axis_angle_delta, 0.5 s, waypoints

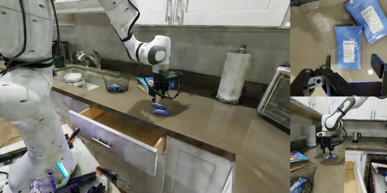R 560 -26 46, 0 0 -100, -100 8 0, 68. Camera -19 -499 430, 63 64 -44, 72 -70 2

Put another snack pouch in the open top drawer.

position: 0.2 -0.2 -3.8; rotation: 0.04 0.19 0.98 1.6; gripper: 6.8
